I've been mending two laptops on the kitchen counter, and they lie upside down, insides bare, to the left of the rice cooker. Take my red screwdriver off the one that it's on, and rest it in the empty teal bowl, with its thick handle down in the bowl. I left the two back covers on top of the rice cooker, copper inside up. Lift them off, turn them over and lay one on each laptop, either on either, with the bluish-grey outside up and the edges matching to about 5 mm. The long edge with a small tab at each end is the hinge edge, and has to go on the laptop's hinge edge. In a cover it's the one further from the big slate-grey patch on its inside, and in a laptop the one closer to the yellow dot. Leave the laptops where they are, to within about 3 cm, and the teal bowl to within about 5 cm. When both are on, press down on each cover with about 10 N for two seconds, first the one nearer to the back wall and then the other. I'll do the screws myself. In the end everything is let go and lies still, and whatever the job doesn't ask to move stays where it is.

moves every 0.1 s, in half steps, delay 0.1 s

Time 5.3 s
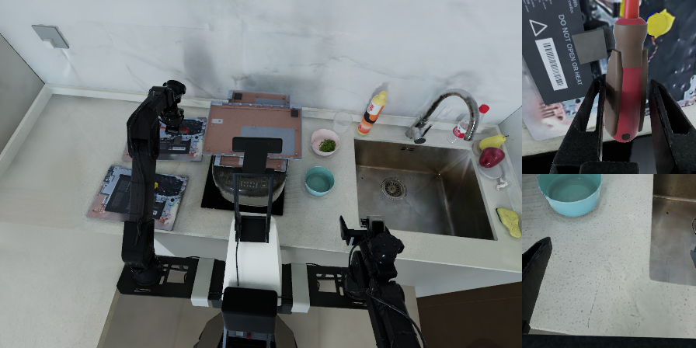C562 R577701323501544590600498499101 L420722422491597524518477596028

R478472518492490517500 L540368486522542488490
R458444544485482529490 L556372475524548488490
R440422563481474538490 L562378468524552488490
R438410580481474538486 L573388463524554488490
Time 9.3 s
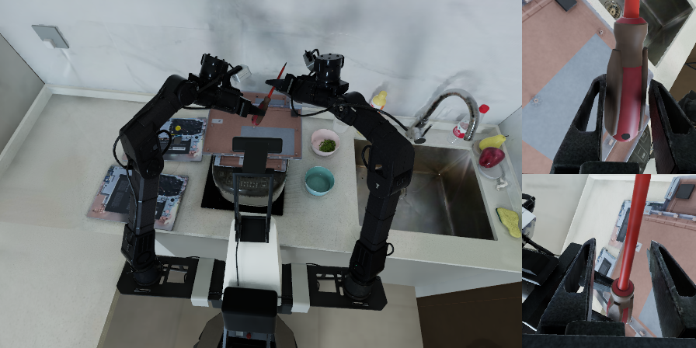C562 R507643402423533554555578531037 L502654386584552515544450426028

R497500505502502500463
R498500500500500500478
R498500500500500500493
R498500500500500502494
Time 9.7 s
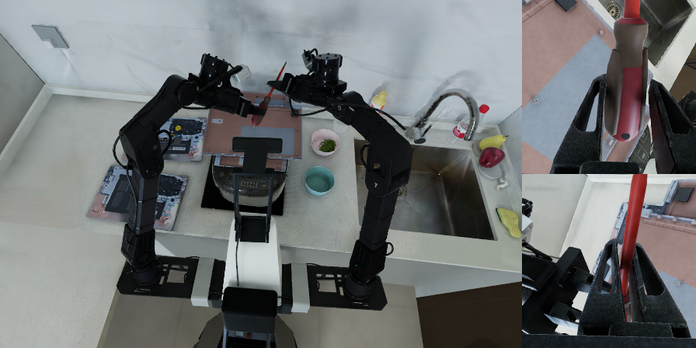C562 R507642403423533555555578531008 L502654387584551515544450426028

R498500500500500502494
hold
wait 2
L500500498498500500535
L498498499500500500535
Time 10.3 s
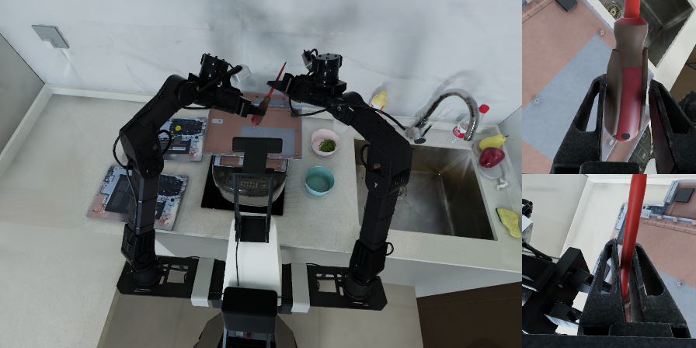C562 R507643403423532555555578531008 L502654386584552515544450426032

L489492499500500500529
L479490499500498500509
L453474496
L432460493
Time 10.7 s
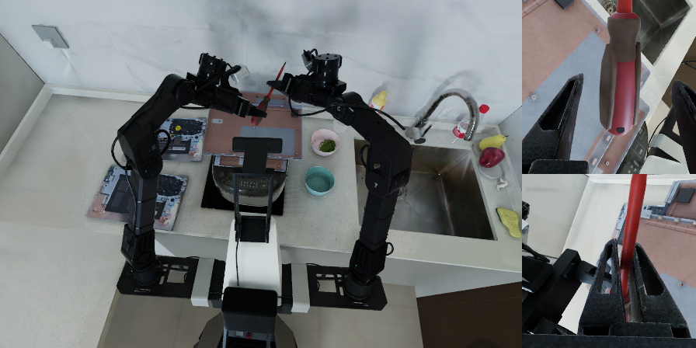C562 R507642403423532555555578531008 L499652385585551514543449425061

R515508494495502495494 L417468497490496494500
R528514487487504491494 L413478500482494486500
R562528468475510484494 L406516506474488486492
R589530452469516477494 L408542503472486487492
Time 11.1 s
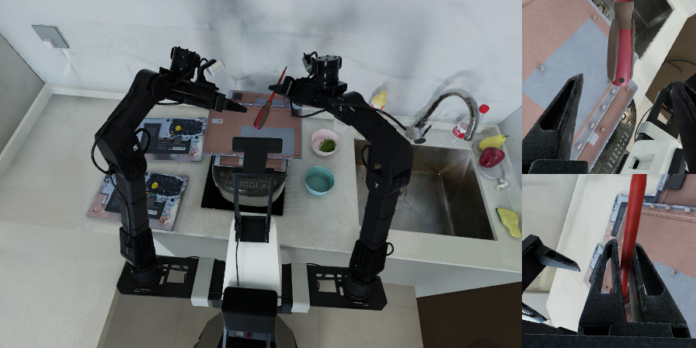C562 R511648400426542553560577522008 L483647383589544510538438431058

R612534436466522472494 L392576505468478490488
R613540427465522470494 L383592510466474488492
R611550426465524470494 L374604516460466481488
R604552430465526470494 L374606522457462476491
